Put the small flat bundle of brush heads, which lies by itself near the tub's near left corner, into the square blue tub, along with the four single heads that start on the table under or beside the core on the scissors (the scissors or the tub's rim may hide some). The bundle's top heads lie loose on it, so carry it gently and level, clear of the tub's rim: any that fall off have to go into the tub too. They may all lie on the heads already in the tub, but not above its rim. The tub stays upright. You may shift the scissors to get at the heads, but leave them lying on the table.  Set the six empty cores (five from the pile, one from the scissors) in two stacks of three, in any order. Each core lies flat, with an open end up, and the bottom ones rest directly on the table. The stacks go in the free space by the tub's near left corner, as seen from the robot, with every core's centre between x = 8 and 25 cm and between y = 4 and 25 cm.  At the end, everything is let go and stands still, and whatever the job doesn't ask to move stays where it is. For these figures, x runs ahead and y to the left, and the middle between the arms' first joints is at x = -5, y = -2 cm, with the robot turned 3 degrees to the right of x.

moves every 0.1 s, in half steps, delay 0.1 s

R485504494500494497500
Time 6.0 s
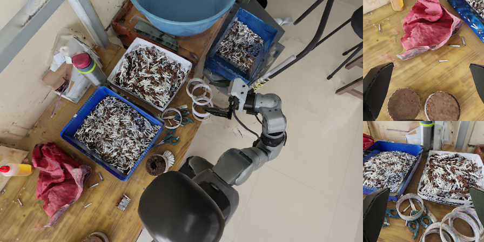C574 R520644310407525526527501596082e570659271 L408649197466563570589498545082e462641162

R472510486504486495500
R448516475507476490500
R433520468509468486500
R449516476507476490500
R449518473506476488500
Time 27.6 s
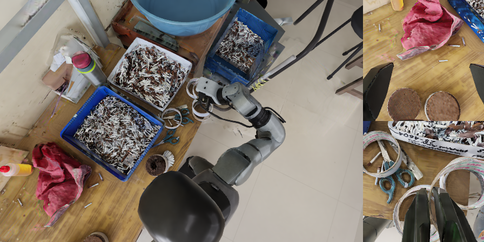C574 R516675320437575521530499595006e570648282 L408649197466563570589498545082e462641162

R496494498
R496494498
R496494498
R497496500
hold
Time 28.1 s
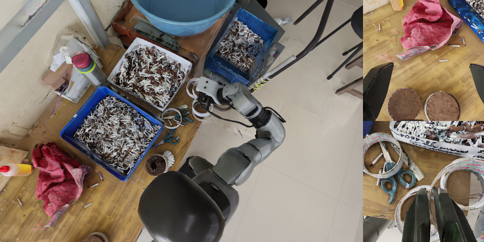C574 R516674320436574521530499595006e569648282 L408649197466563570589498545082e462641162

hold
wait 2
R483498488500492503495
R467498473501484504494
R448500455499474506495
R439502443498468504495
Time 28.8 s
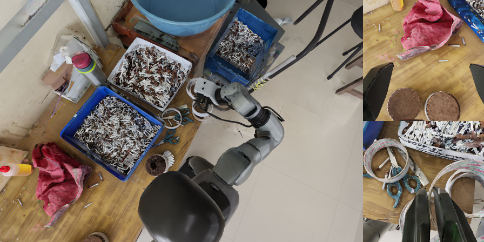C574 R512673318433572517524499597006e568649283 L408649197466563570589498545082e462641162

R447504450497472502495
R447506447498472501495
R446506446498472501495
R443506443497470502495
R444508440496470501495
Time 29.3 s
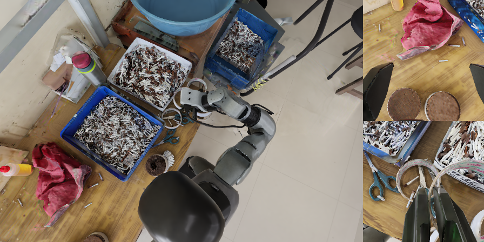C574 R499672308428569502502499600006e563650288 L408649197466563570589498545082e462641162

R443508438496468501495e469492529
R445508439497468500495e469488529
R447510435497468500495
R446510433497468502495
R450510432497470500495
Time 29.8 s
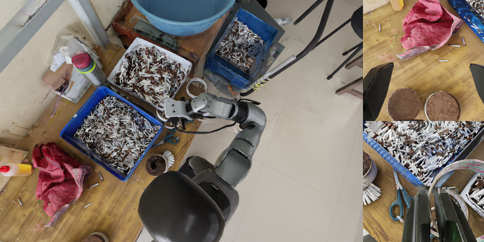C574 R486671296427567485479499598006e555649294 L408649197466563570589498545082e462641162

R454512427497468500495
R456514423498468497495
R460516425498468497495
R462516421499468496495e439498516
R465516421501468494495e437496513
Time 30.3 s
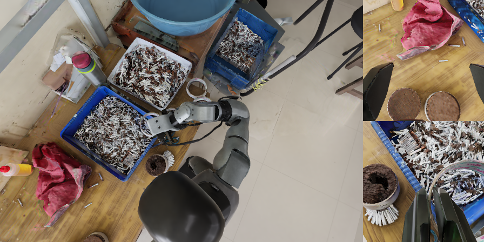C574 R474671281432566467455497589006e541651299 L408649197466563570589498545082e462641162

R465514418499468496495
R468516416498468494495
R471518419502470493495
R471516419505470494495
R483514448504480495495
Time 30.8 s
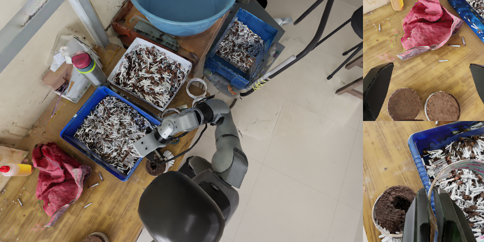C574 R466672263443566452434498575006e526651299 L408649197466563570589498545082e462641162

R482514451505482496495e452488494
R479512443506480498495e444484490
R474508417505470496495
R487510434501476494495
R485512441504480495495
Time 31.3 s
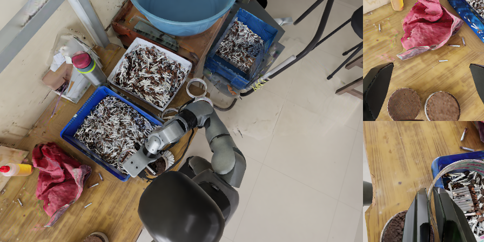C574 R462674250453569445423498563006e513649296 L408649197466563570589498545082e462641162

R481510436506478498495
R472506418507472500495
R481508446507480500495
R480508445506480498495
R479508436506476498495
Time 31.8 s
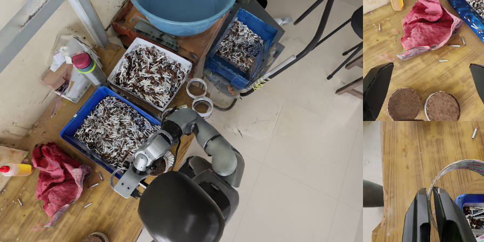C574 R458676238464572440414500552006e501647290 L408649197466563570589498545082e462641162

R474506417507470500495
R480508445507480500495
R479510446506480501495
R477510437506478501495
R474508419506470501495
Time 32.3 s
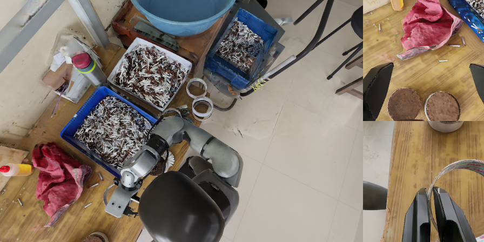C574 R454677225475573437407501537006e493644282 L408649197466563570589498545082e462641162

R480508445506480501495
R480530460506486501495
R484552462504488502495
R483560455505486504495
R484566469505492504495
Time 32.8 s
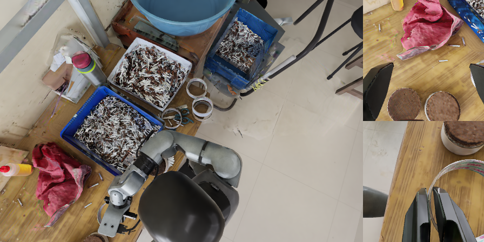C574 R450683212485574435403502524006e488643271 L408649197466563570589498545082e462641162

R487570480505496504495
R493560490504496505495
R497546492504496505495
R499528496504496505495
R502518493504494505495
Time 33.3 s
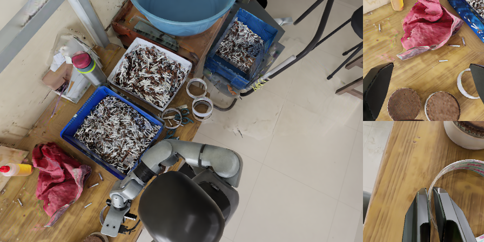C574 R447695210485575435403502524006e488649265 L408649197466563570589498545082e462641162

R502508493504494505495
R503506490502494503495
R504502489501496502517
R504502489501496502517
R505502491502496503513
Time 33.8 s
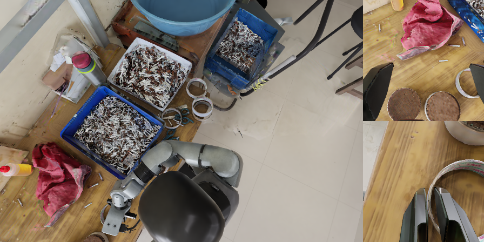C574 R447697210485575435403501524020e488650265 L408649197466563570589498545082e462641162

R505500491502496503500
R505500494
hold
hold
R500482503
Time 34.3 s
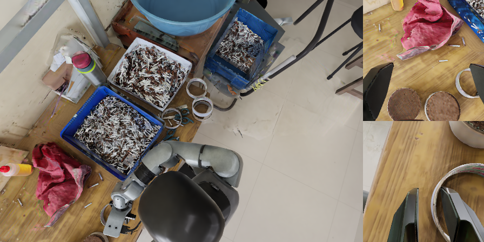C574 R448697209486575436402500522021e488649265 L408649197466563570589498545082e462641162

R502464506
R503442508
R504432509
R504450505
R504472499
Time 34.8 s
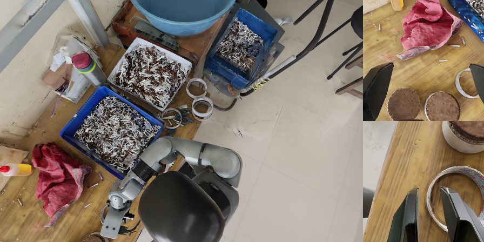C574 R448689211484576437402498521021e487646267 L408649197466563570589498545082e462641162

R503490498
R499494498
R499494498
R500494500
R500494500
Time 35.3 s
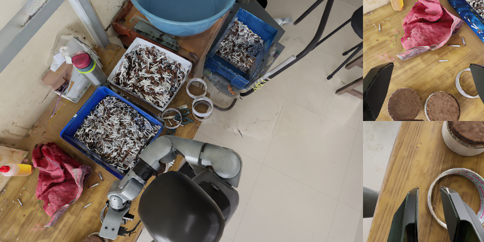C574 R448687211485576436402499522021e487645268 L408649197466563570589498545082e462641162

hold
hold
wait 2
R506482511
R511464521
R519446551498508501500
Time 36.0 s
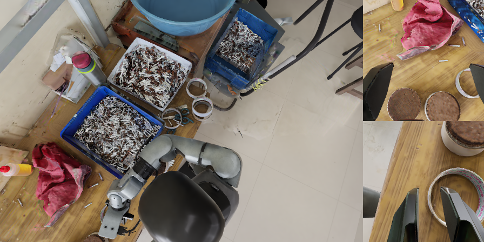C574 R448684213485576436403499522021e488644271 L408649197466563570589498545082e462641162

R526440571496516501500
R526456581492528503500
R526476573491532504500
R518488557494526505500
R513488560495528506500
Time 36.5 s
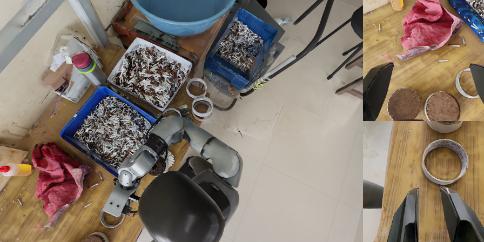C574 R453677229473573437408499539021e495644284 L408649197466563570589498545082e462641162

R513490566492530506500
R510494563494528505500
R511490560493528508500
R513492566493532508500
R511494564494530505500
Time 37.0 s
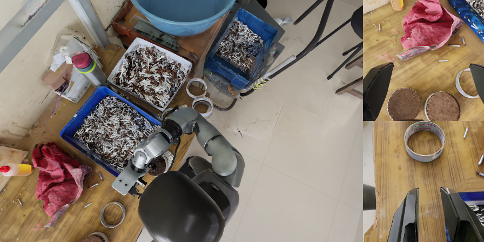C574 R457676245455569443420498561021e507649293 L408649197466563570589498545082e462641162

R516492563494528505505
R521492567494530505505
R523494566495530504500
R527492562495528504500
R534494564494528502500
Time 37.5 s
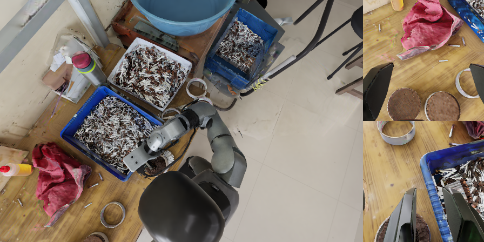C574 R461675257443566451434499575026e520652298 L408649197466563570589498545082e462641162

R541496570494530499500
R543494563493528500500
R546492560493528500500e589480505
R550494562494528499500e594474498
R534492542496518501500
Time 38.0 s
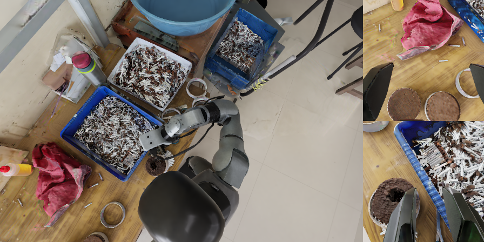C574 R473675274434566464455503589026e539650299 L408649197466563570589498545082e462641162

R536492538493516500500
R546496543493518498500
R560500555495524496500
R539492538497516500500
R539490541500516500500
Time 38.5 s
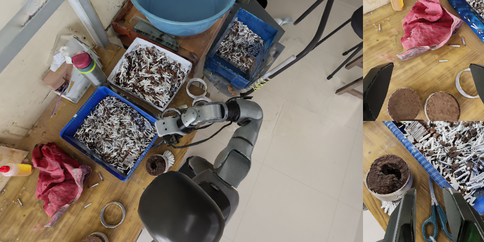C574 R483675281432566469467510594026e554646296 L408649197466563570589498545082e462641162

R549494548500516497500
R567502557498522494500
R544494547502516499500
R545494549503516498500
R555498549501516494500
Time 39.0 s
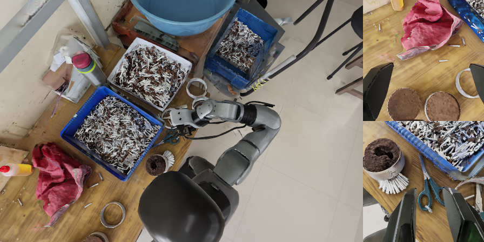C574 R494674289430567475478513597026e565643288 L408649197466563570589498545082e462641162

R571504556498522491500
R551500547501516494500
R554502547501516494500
R562504548500518493500
R575508556497522490500
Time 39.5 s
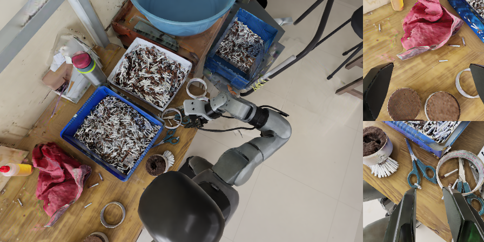C574 R505674296430569480488517598026e571642283 L408649197466563570589498545082e462641162

R557504545500516493500
R552506541500514493500
R551508537500512493500
R552512535500512493500
R546510530500510493500
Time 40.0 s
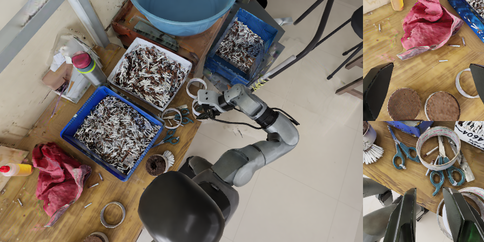C574 R516674305431571486499518598026e574641278 L408649197466563570589498545082e462641162

R539510525500508493500
R532510518500506493500
R527510515501504494500
R525510513
R525510513
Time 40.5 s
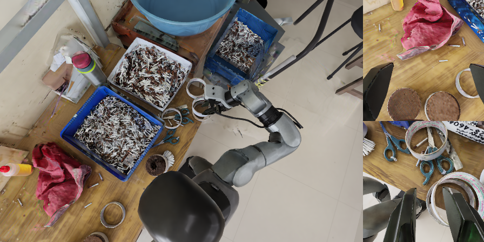C574 R521674309431571488501518598026e575640277 L408649197466563570589498545082e462641162

R526512511498504494500
R524512509498504494500
R524514509498504494500
R524514509498504494500
R522514506498502494500e505484496
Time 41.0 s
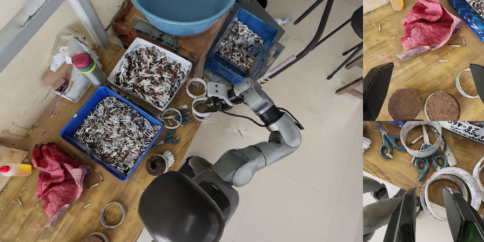C574 R523674311430571489502517598026e575640277 L408649197466563570589498545082e462641162

R518512501498502494500e505484496
R513510500496502495500
R507506500
R510506500
R509508498
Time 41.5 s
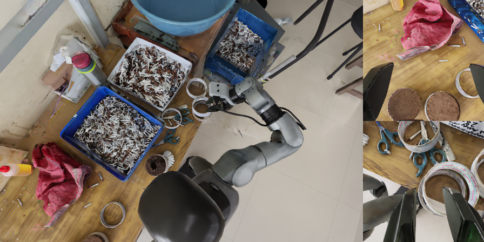C574 R525675311431572489502518598026e575638277 L408649197466563570589498545082e462641162

R507506500
R504504499
hold
hold
hold
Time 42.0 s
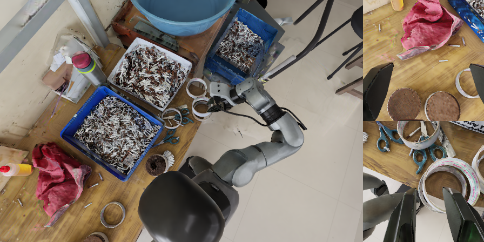C574 R526676311432573488503519598026e575638277 L408649197466563570589498545082e462641162

hold
R490514497500500497500
R481528492
R469548483496500495500
R463560478495498494500
R470560480495500494500
R479552483
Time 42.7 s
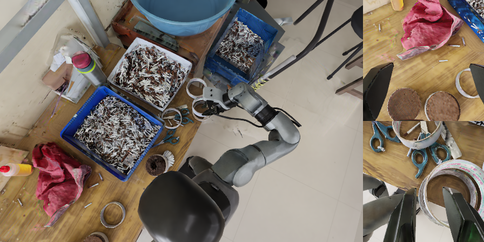C574 R520685309435575488505520598026e574641278 L408649197466563570589498545082e462641162

R489530489499500498474
R495514494500498500474
R498504497501498502486
R499502498501498502495
R499502498500498500495
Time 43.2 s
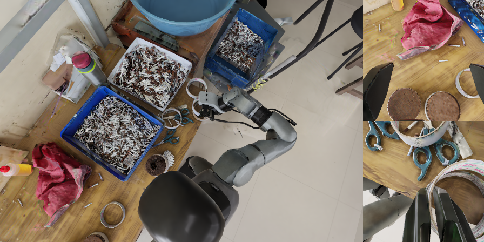C574 R519688308435575488505520598006e573642279 L408649197466563570589498545082e462641162

R499504498500500500495
R501484494
R503464490
R499440496
R494424502
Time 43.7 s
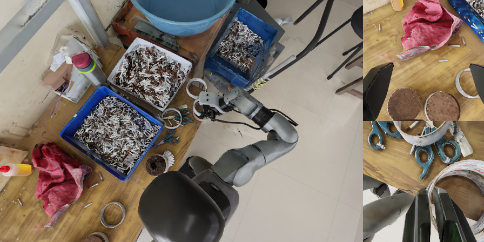C574 R520685307436576488505521598006e574641278 L408649197466563570589498545082e462641162

R494444505
R494470502
R496488501
R497494500
R499494498
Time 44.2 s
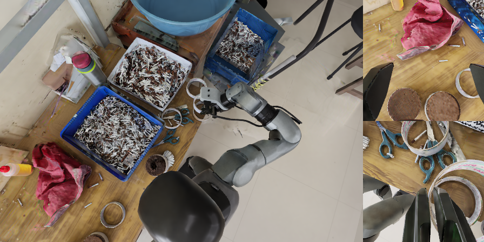C574 R519678308435575488505520598006e574638279 L408649197466563570589498545082e462641162

R499496498
R497496500
hold
hold
hold
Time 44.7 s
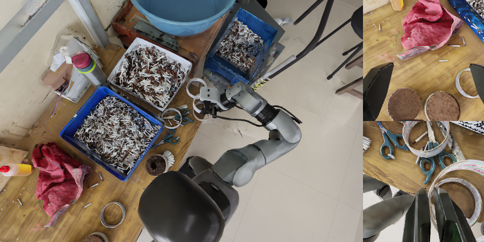C574 R519678308435575488505520598006e574638279 L408649197466563570589498545082e462641162

hold
R480496490502496503495
R460494480504492509495
R437492467505488514495
R430494461505488516495
R432494461504488515495
R433496458504488515495
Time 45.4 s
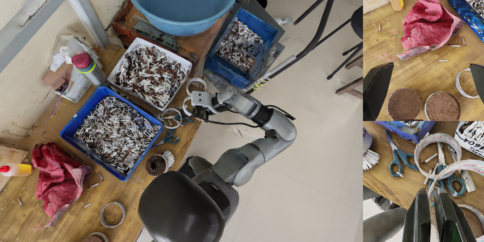C574 R508676303430570486496516599006e572641281 L408649197466563570589498545082e462641162

R432496457505488514495
R426496453505486514495
R450500465502490509495
R455504461500488507495
R449502456503486508495
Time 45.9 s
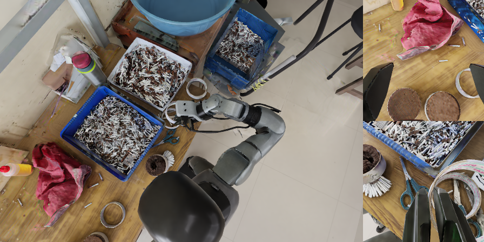C574 R494674295424563483486510599005e566645287 L408649197466563570589498545082e462641162

R433496446506482511495
R456502458502488506495
R462508454502486503495
R457506447504484505495
R442502434505478506495
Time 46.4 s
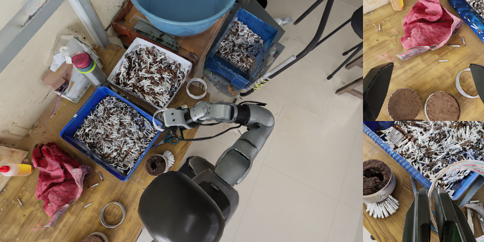C574 R483673288422558478476504597005e560647292 L408649197466563570589498545082e462641162

R464508450501486502495
R469514446502484499495
R467512440503482498495
R453504425506476501495
R473512445503482498495
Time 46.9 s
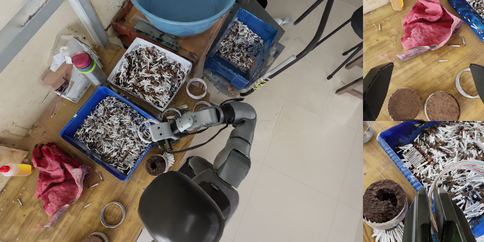C574 R471672275423555469462498592005e546651297 L408649197466563570589498545082e462641162

R477516444504480495495
R474512439506478495495
R462506424508474497495
R479512446505482494495
R483516445507482492495
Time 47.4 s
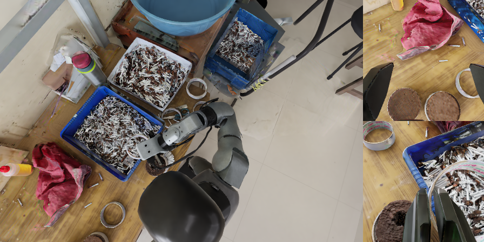C574 R465672263429557459449497586005e531654298 L408649197466563570589498545082e462641162

R481514439510478493495
R474508417508472494495
R484510447507480492495
R486512445507480492495e442480487
R481512439510478493495e434474483
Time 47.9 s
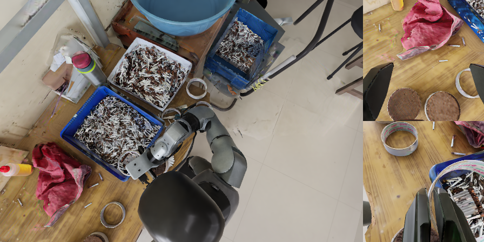C574 R461674251438562452436496577005e516655295 L408649197466563570589498545082e462641162

R475508415510472493495
R485508441505480494495
R484510447508482494495
R481510439509478496495
R472506421512472496495
